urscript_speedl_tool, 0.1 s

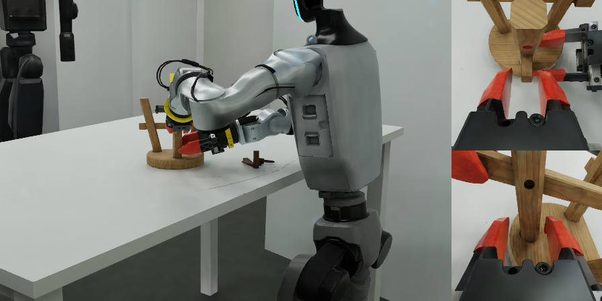R -96 301 1329, -96 24 -12, -17 -21 96, 35. L -103 253 1285, -14 60 79, 98 -1 18, 23. Camera 352, 0 23 97, 100 -1 0

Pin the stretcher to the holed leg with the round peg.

speedl(in_tool([0.011, 0.010, -0.090, 0.02, 0.02, 0.00]), a=5) # right
rq_move(149) # right
speedl(in_tool([-0.008, 0.010, -0.076, -0.04, -0.10, 0.12]), a=5) # left
rq_move(186) # left
